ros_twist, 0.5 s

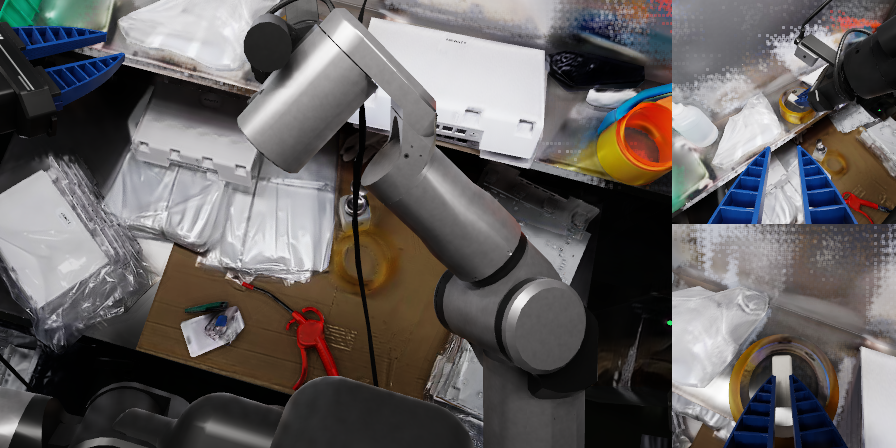R 511 159 447, 61 27 -75, 40 -91 0, 12. L 364 307 596, 71 -50 -50, -57 -82 0, 26. Camera 135 14 1062, 26 7 -96, 27 -96 0

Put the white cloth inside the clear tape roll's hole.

right_twist: {linear: {x: 0.002, y: 0.003, z: -0.020}, angular: {x: 0.00, y: 0.01, z: 0.01}}
right_gripper: {position: 0.000}
left_twist: {linear: {x: 0.000, y: 0.000, z: 0.000}, angular: {x: 0.00, y: 0.00, z: 0.00}}
left_gripper: {position: 0.026}
